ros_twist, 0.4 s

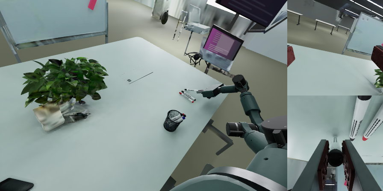R 541 -887 67, 71 4 -70, -7 100 -1, 12. L 593 425 356, 100 1 3, 0 -95 32, 86. Base. Head -37 49. Camera 247 -32 662, 51 -52 -69, -58 -80 18

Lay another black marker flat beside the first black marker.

right_twist: {linear: {x: -0.023, y: -0.003, z: -0.049}, angular: {x: 0.00, y: 0.00, z: 0.00}}
right_gripper: {position: 0.000}
left_twist: {linear: {x: 0.000, y: 0.000, z: 0.000}, angular: {x: 0.00, y: 0.00, z: 0.00}}
left_gripper: {position: 0.086}
cmd_vel: {linear: {x: 0.000, y: 0.000}, angular: {z: 0.000}}
head: {pan: 0.00, tilt: 0.00}
